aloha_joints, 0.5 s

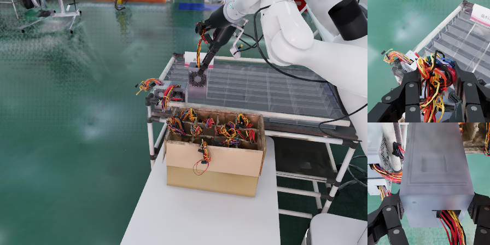R joints 155 -70 -110 63 -73 -75 -55, 583 -151 460, 45 9 -89, -11 99 5, 65. L joints -140 71 71 -75 96 60 -109, 588 -147 640, 58 -64 -50, -75 -67 0, 32. Camera 340 1029 1028, 21 -79 -58, -96 -26 0
[-2.441, 1.245, 1.242, -1.317, 1.670, 1.054, -1.910, 0.33, 2.698, -1.229, -1.922, 1.103, -1.271, -1.301, -0.951, 0.68]

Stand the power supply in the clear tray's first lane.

[-2.448, 1.249, 1.246, -1.322, 1.682, 1.051, -1.930, 0.73, 2.693, -1.230, -1.923, 1.105, -1.272, -1.304, -0.949, 0.24]
